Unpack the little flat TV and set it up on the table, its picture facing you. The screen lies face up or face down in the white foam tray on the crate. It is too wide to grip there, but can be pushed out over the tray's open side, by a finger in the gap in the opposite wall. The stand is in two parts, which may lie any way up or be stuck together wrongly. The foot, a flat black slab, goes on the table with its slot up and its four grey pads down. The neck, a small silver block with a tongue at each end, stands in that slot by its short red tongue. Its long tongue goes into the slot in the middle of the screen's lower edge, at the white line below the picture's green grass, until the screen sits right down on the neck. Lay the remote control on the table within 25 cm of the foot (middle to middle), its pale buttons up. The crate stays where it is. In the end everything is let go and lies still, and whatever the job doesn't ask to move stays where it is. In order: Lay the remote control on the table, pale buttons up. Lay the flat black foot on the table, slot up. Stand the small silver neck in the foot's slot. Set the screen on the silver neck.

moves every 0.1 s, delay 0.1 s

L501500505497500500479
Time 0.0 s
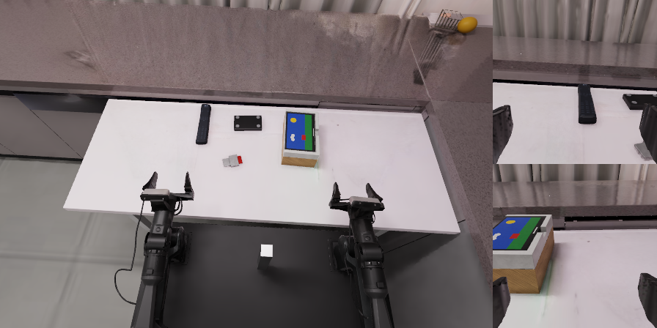C561 R585693335504515599600502496100 L441687338501507600600498499100

L502500509493501500479
L503500521487501500490
L505495530484502499500
L506489538485502499500
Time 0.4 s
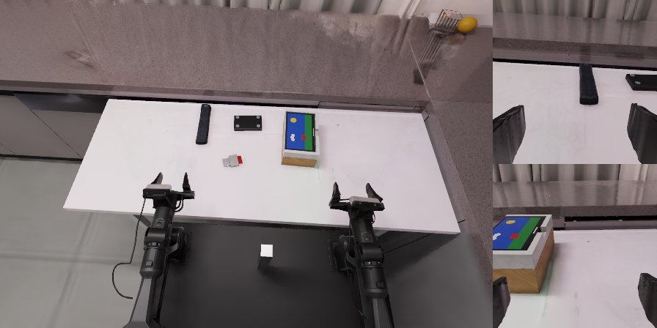C561 R585693335504515599600502496100 L441693341501523597600498499080

L507488543485502499500
L508493548485502499500
L509496551484502499500
L510499556484502499500
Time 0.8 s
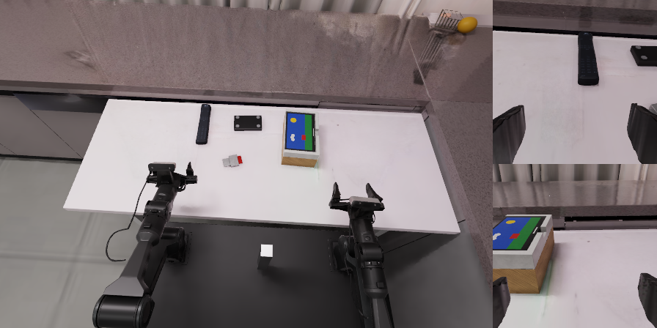C561 R585693335504515599600502496100 L443695353503547588600498498080

L510501560484501499500
L510506562483500499500
L511509563483500499500
L511509563484500499500
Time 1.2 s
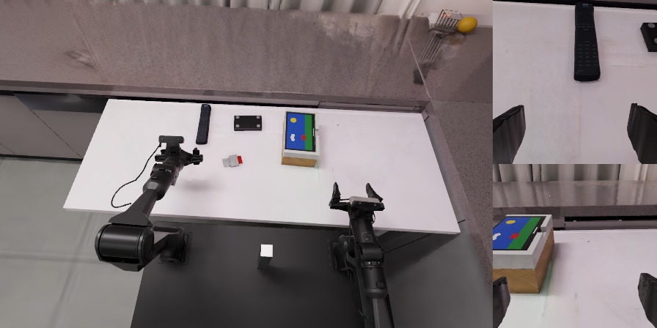C561 R585693335504515599600502496100 L446701371503567574600498497080

L511509562485500500500
L510506555488500500500
L510501548491499500500
L509496540494499500500
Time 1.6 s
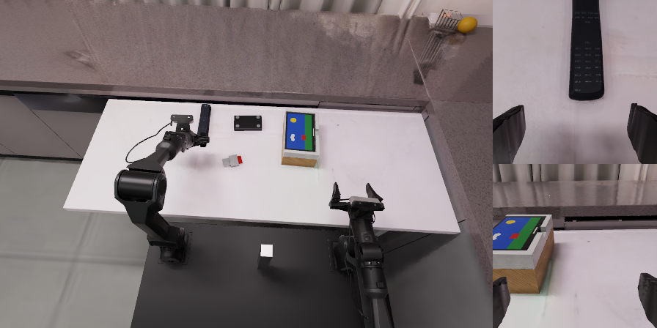C561 R585693335504515599600502496100 L449710391502581558600499498080

L509493535495499500500
L507489530497500500500
L507486527498500500500
L506484525498500500500
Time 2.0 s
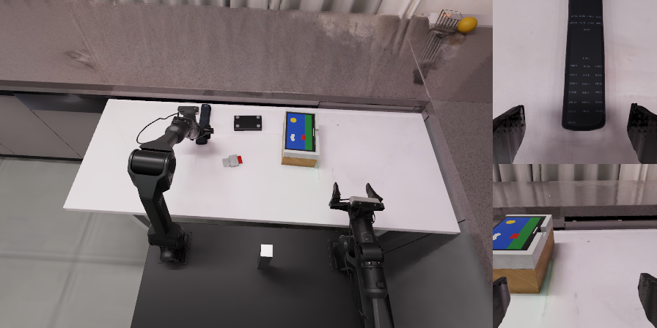C561 R585693335504515599600502496100 L451717402501587550600500499080

L507482524499500500500
L506477516
L505473509
L504469504504500499500
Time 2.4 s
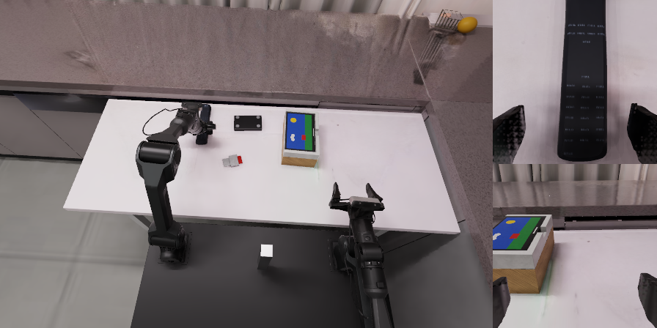C561 R585693335504515599600502496100 L451721408500589545600501499080

L504468504504500499500
L504468503504500499500
L504468503504500499500
L504471502504500499500
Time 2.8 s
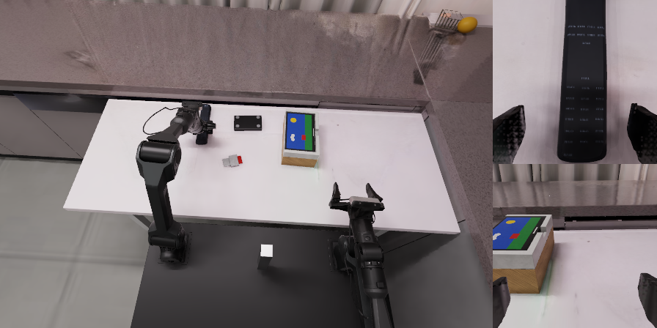C561 R585693335504515599600502496100 L452720408500590544600501499080

L503477502504500499500
L502487501
L501495501
hold
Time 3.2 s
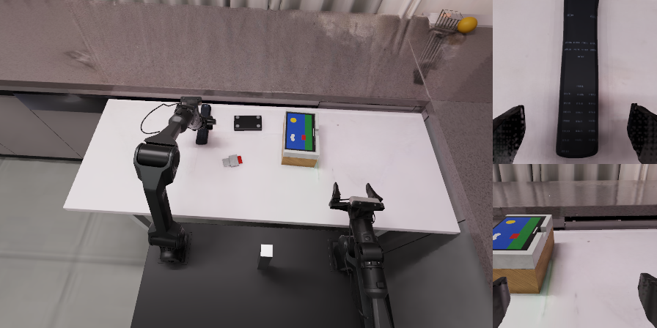C561 R585693335504515599600502496100 L452714409500588547600500499080

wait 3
L500506504
L500512507
L500524514
L500532518
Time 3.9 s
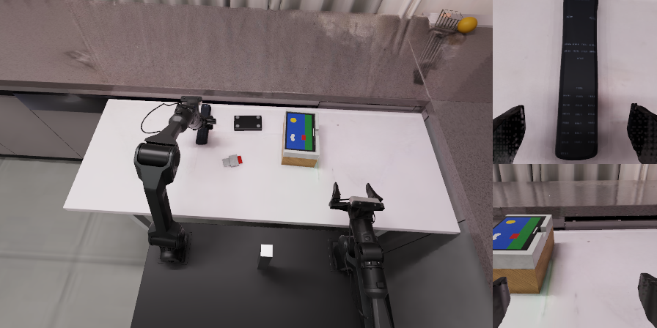C561 R585693335504515599600502496100 L453715410500588547600500499080

L499528517
L499523515
L499519514
L499517513
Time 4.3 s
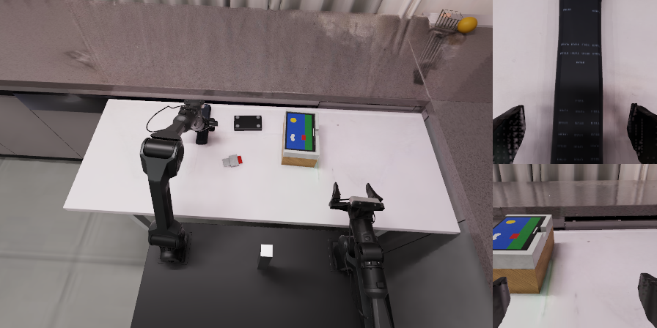C561 R585693335504515599600502496100 L453724414500589546600500499080

L499513510
L499510509
L498508509
L498508508
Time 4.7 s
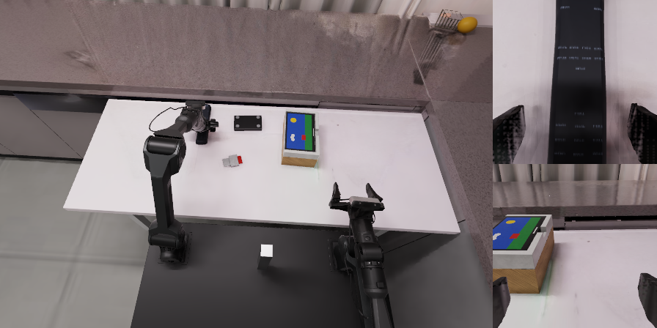C561 R585693335504515599600502496100 L453728416501589546600500499080

L498508508
L499509508
L499508508
L499506506
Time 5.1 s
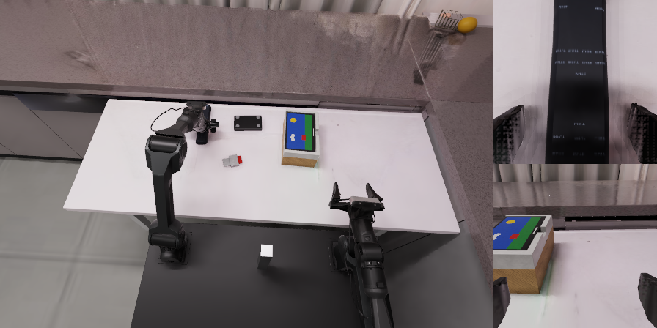C561 R585693335504515599600502496100 L453731418501589546600500499080

L498503505
L498501504
L499500504
L499499503
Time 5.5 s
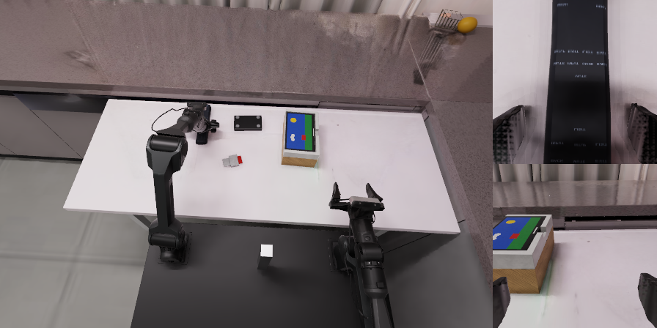C561 R585693335504515599600502496100 L454732418501589546600500499080

L498500503502500500460
L498500503502500500460
L498501501501500501460
L498501500500500501460
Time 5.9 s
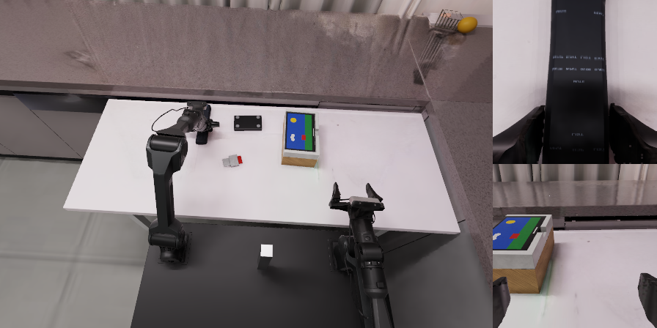C561 R585693335504515599600502496100 L454732419501588547600500499048

L499501500500500500460
L499501499500500500460
hold
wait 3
R495497502501497498479 L499493499
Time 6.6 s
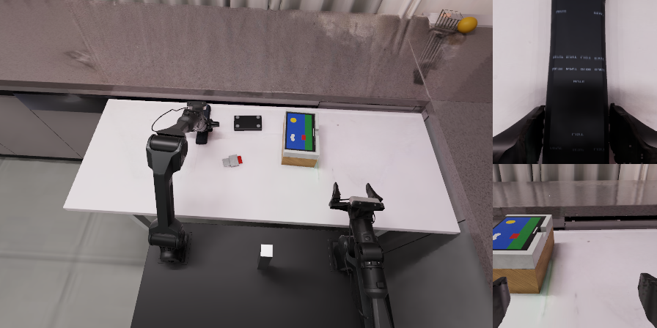C561 R585693335504515599600502496100 L454732419501588548600500499048

R490493505502494495479 L499485499
R477487509505486490490 L509469488497499496490
R466482513507480485500 L519453478495498491490
R459481513509477481500 L535446463492496482490
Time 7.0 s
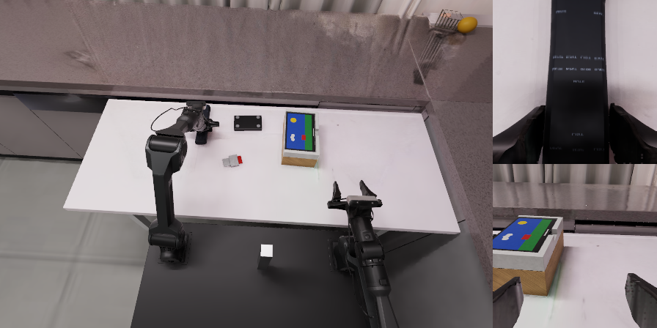C561 R581692337495513599600497505080 L454729417501589546600498500048

R457482513510477480500 L547449452490494476490
R456483511511478480500 L556456444488494473490
R455483510511478481500 L559460440486494471490
R453483509512478482500 L559461440485493471490
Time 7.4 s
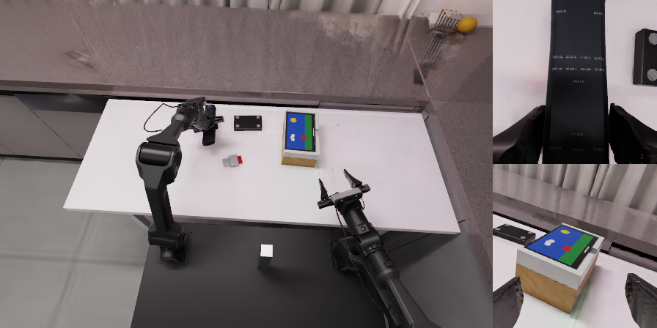C561 R567689341471511595592475530080 L465713404519591538597476509048

R452480509514477483500 L559460439485492470490
R451476510516477484500 L560460439484492469490
R450471511518477486500 L560461438484493469490
R449469512520477487500 L561461437483493468490
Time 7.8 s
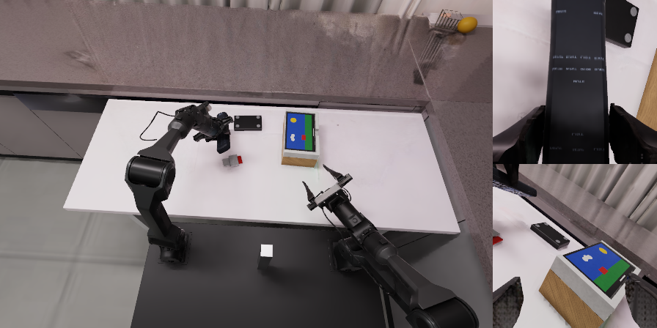C561 R552690343449513585573454550080 L481699386541586530585452522048

R449470513521477489500 L561461437482494468490
R452472513521479491500 L558463440482495469490
R455473513520481493500 L555465444482495471490
R463474512518485495500 L548470451484496474490
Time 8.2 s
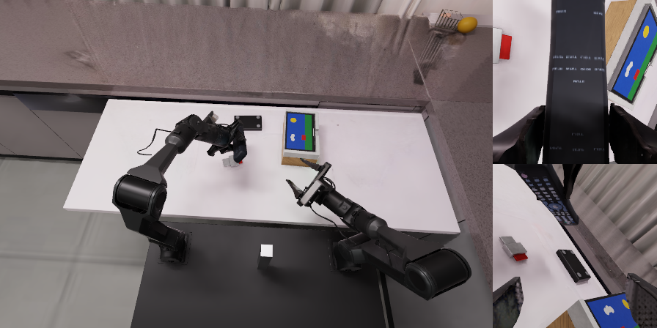C561 R537688345430512570549436559080 L496687368562574525565433536048

R470474511516488497500 L543473457485497477490
R482476509512493500500 L536477466487497480490
R490477508509497502500 L532480471488497482490
R496478508507500503500 L529482474488498484490
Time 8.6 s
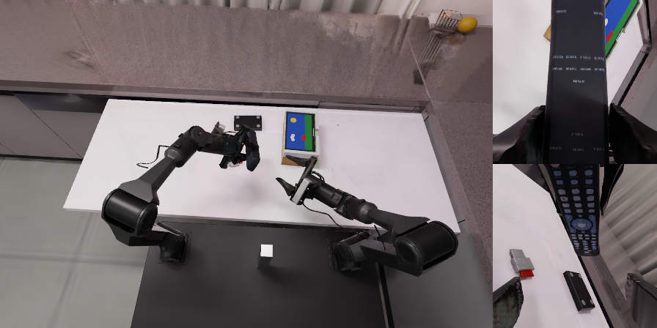C561 R528688346421511561535428559080 L506680356574563522550426545048

R497478508507501504500 L529483475488498485490
R498477508507501504500 L523487481489500488490
R498477509507501504500 L516492488491500491490
R499481508505501504500 L512496492492501493490
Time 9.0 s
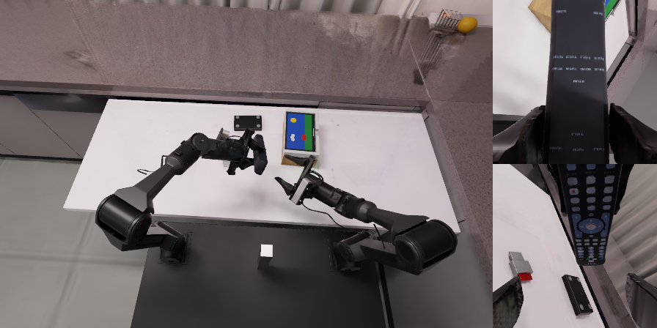C561 R527686347420509560535426558080 L512676351579557522541424550048

R500487505503501503500 L511497493493502494490
R501493502 L511497493493502495490
R501497501 L511496493493502495490
R501497500 L509497493494502496490
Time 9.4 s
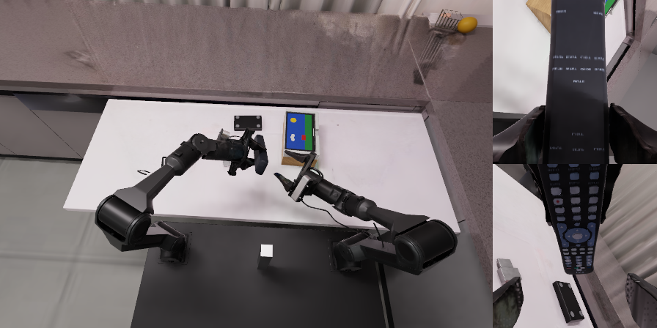C561 R527683348421506560537425555080 L512675350580556522539424552048

R501498500 L507499495495502497490
L505499497497502498490
L503500498
hold
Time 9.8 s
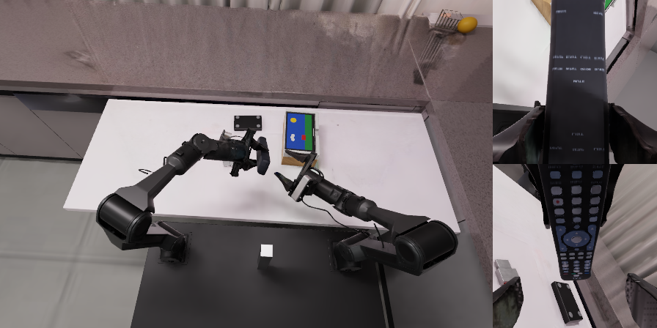C561 R527682348421505561537425555080 L514675349582554520537425555048

hold
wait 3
R495500503
R490500506500499501500
R482500512501499501500
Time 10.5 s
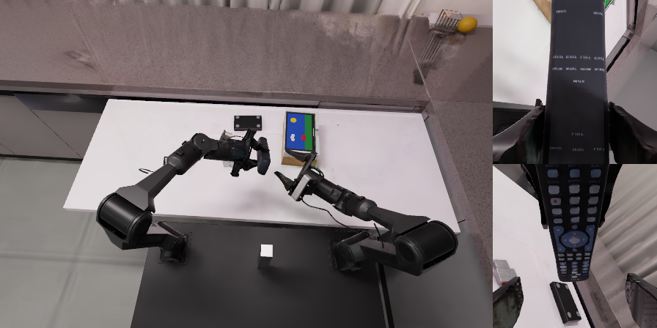C561 R527682349421504561538425554080 L514675349582554519537425555048

R477502516501499501500
R480501514
R482501513501499501500
R484501510
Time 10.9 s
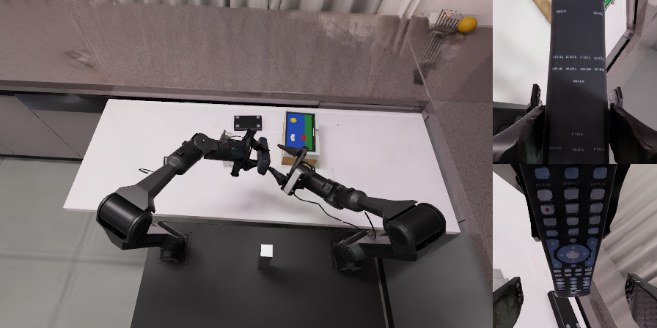C561 R521682354420503560538425554080 L514675349582554519537425555048

R485501509
R489501506
R490500504
R491500504
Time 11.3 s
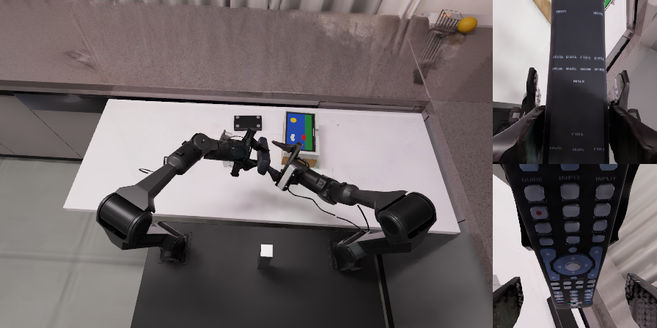C561 R517682357420503559538425555080 L514675349582554519537425555048

R491500504
R491501504
R491501504
R492501503
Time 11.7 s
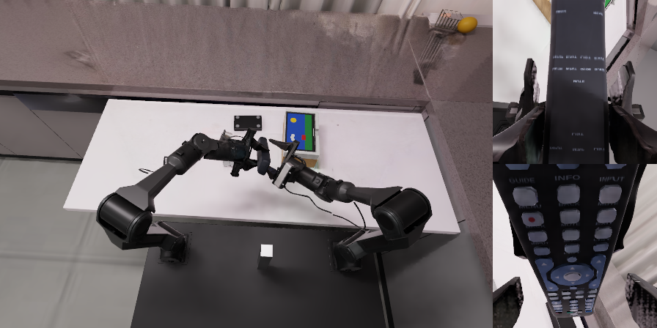C561 R514682359420502559538426555080 L514675349582554519537425555048

R495500501
R497501499
R498501499
R498501499
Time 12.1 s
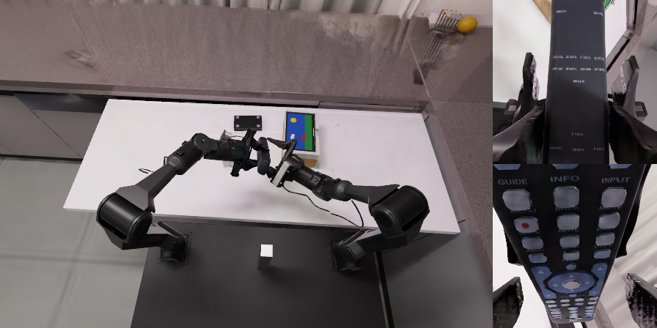C561 R513682360420502559539426554080 L514675349582554519537425555048

R498502499501500499460
R498502499501500499460
R499501499501500499460
R500500499501500500460
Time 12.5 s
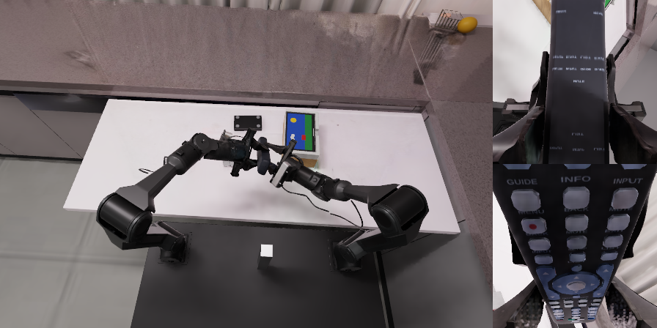C561 R513682360420502559538425554047 L514675349582554519537425555048

R500500499500500500460
R500500499500500500460
hold
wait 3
L500500500499500500528
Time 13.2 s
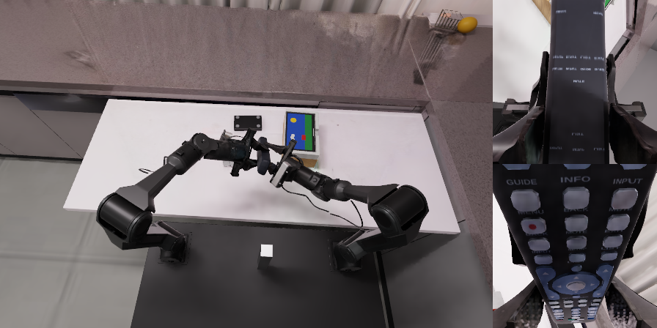C561 R513682360420502560538425554047 L514675349582554519537425554048

L500500500499500500528
L500500500500500500523
L500501500500500500505
R500498500
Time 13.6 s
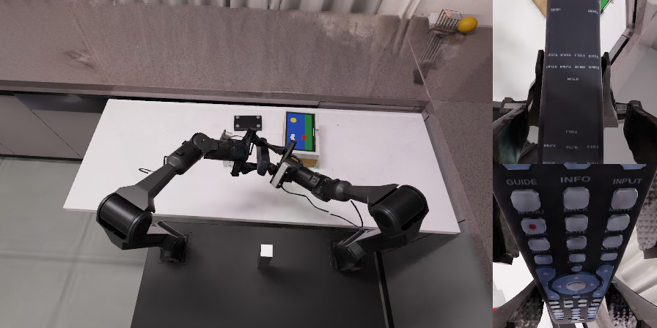C561 R512683359420503559537424554047 L514674349582554519537425554074

R500498500
R500498500
R500498501 L491496499
L482490497
L471483495501500501500
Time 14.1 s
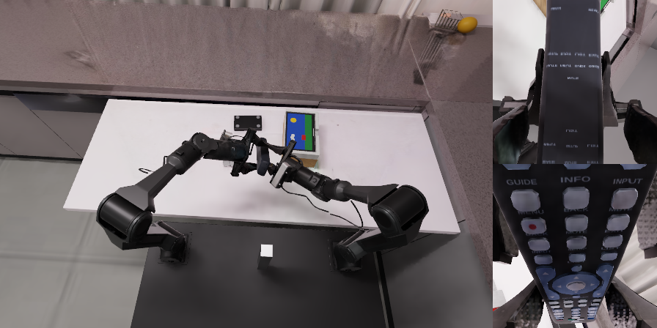C561 R512683359420503559537424554047 L513674349583553518536425555075

L464477494503501502500
R502502498500501496490 L471482504508505505525
R505506495499501492490 L481489514513508507525
R514518489498503482490 L489500530520512510513
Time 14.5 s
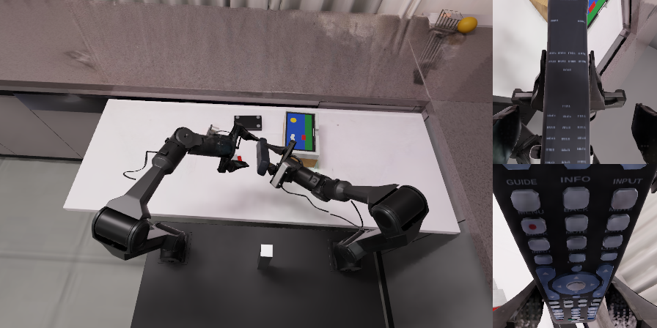C561 R513683359420505560536424554047 L504667349582554518539423551092

R521529484497504473490 L494509543524515512500
R526540481495503465490 L495515551527518514500
R529547481494503462490 L494517553528519515500
R530546484493502463490 L493518550527519514500
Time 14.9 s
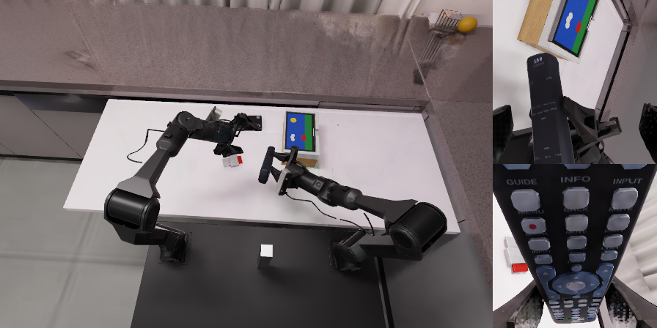C561 R519691354427529562517420558047 L503669363579558519554419522099

R531543486494501465490 L492517546526518513500
R532539490494501467490 L491518543525518512500
R533535492494501467490 L490517542524518512500
R536531496494502466490 L489519541524518513500
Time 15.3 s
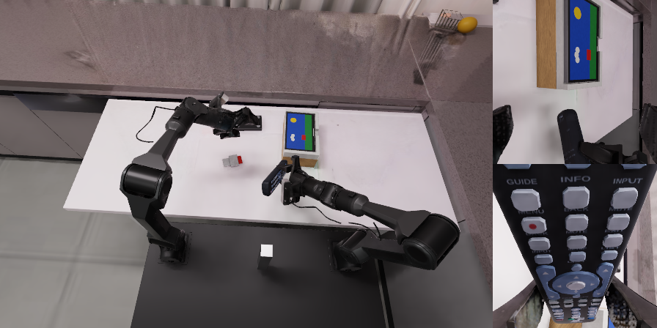C561 R530704348443558559490424565047 L502677379575563519566425488099

R539529497494502465490 L488520541525519513500
R542528498493501464490 L486521540525519513500
R545528498491502464490 L485521540525520512500
R547527500490502463490 L484520538525520512500
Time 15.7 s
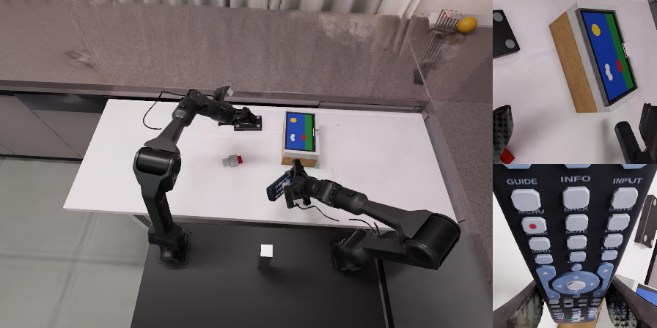C561 R540711347465576555470436570047 L499687393571568519568440458099

R549527499489502463490 L483520537525520512500
R550525501489501463490 L483519534524520512500
R550522501489500462490 L483518532523520512500
R551519505489498461490 L482518531523520511500
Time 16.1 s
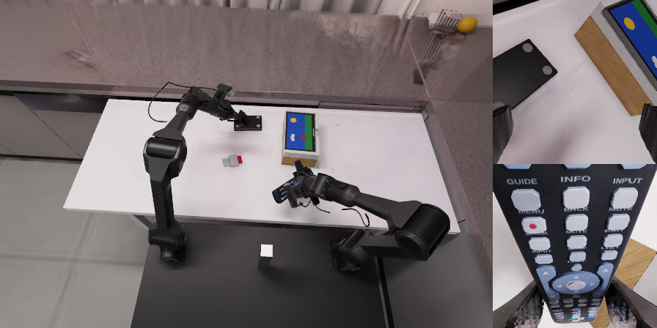C561 R550717347490588546456455577047 L495699406568571519561460432099

R554517507489498460490 L481518530523521511500
R555515510490496460490 L480519529523521511500
R555514512490495461490 L479520528523522512500
R550513509492496466490 L480516524522520511500
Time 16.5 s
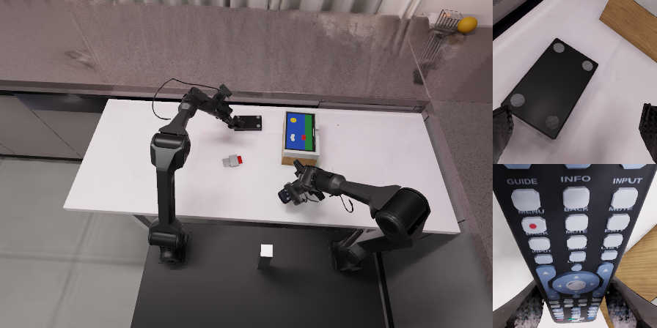C561 R558722350513592538443476579047 L490713417564574519547482413099

R545512506493497470490 L482511521520519509500
R539512501495498475490 L488498513515512506500
R535512499496499479490 L493485507510507503500
R532511497497500482490 L496477503507503502500
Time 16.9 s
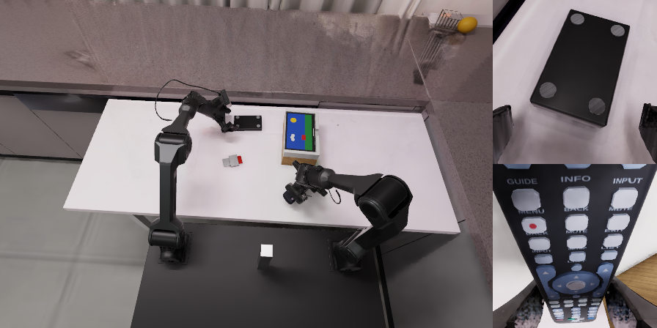C561 R563728353525590534437489576047 L485724422562576519531498405099

R531510496497501484490 L497474502506502501500
R532508494497501484490 L497475501505502501500
R533507494497501483490 L498475501505501500500
R533505493497501484490 L498477501505501500500
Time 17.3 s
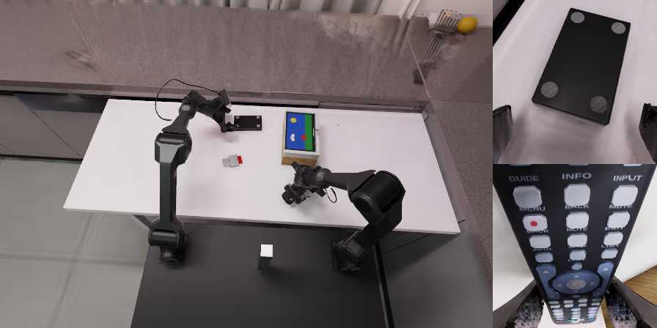C561 R563731354526590535436488576047 L485723423562576519530500405099

R533504492496501484490 L498482501504501500500
R533502491496501484490 L499491500
R534502491496501483490
R534502491496501483490
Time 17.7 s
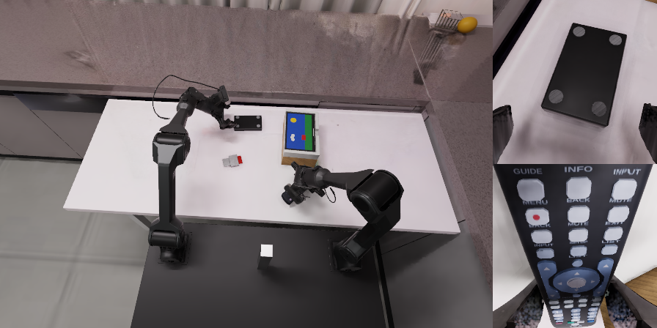C561 R563731355526590536436488576047 L484718423562575521529503404099

R533502491496501484490
R532501491496501485490
R530501490496502486490
R529501490495502486490
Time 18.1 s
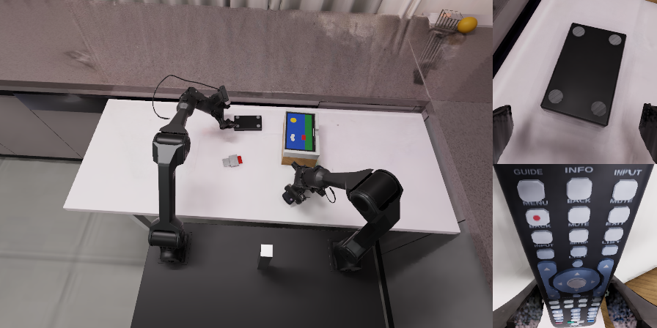C561 R564732355527589536435489575047 L484718423562575521529503404099

R527501490496503487490
R526500490496503488490
R523500491496503490490
R520500491497503491490
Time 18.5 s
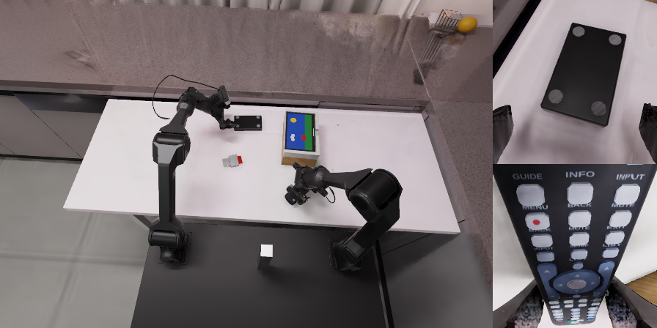C561 R566732355530588536435492575047 L484718423562575521529503404099

R518500492497503491490
R518500492497503492490
R518500492497503492490
R515500493497503492490 L505504500
R512499493497502491490 L510508501499502500500
R507499495497502491490 L519517502497503500500
R501498497497502492490 L526525503495504499500
